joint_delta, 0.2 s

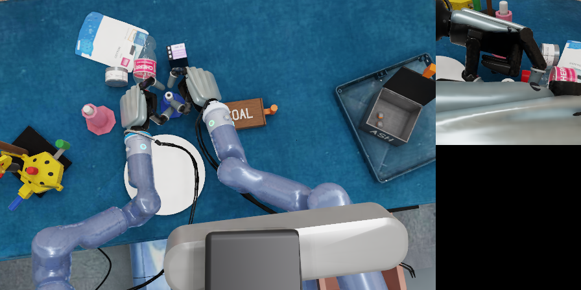R joints 76 -116 32 -48 -5 43 -33, 538 97 104, -8 87 -49, 100 9 0, 33, tips -34 82 131, -32 136 132, -28 83 92, -42 84 79, -72 97 92. L joints -57 -117 -29 -61 25 61 15, 533 118 77, 30 -80 -52, 94 34 0, 49, tips 18 74 127, 16 143 128, 15 85 84, 29 85 71, 58 99 87. Camera 239 3 1121, 16 -1 -99, -6 -100 0

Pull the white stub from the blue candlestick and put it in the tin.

R511486500523502494503507t500501500i500500500l500500500 L488485498524499495496507t500501500i500500500l500500500
